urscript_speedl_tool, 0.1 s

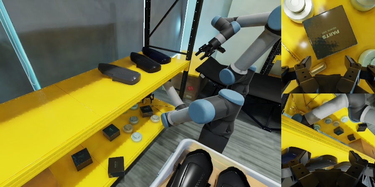R 428 364 1039, -71 70 -3, 4 0 -100, 85. L 67 911 1201, -1 97 -23, -100 1 8, 70. Camera 1231, 0 55 83, 100 0 0

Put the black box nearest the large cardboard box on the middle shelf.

speedl(in_tool([0.000, 0.000, 0.000, 0.00, 0.00, 0.00]), a=5) # right
rq_move(0) # right
speedl(in_tool([-0.016, -0.012, 0.078, -0.10, 0.03, 0.27]), a=5) # left
rq_move(44) # left
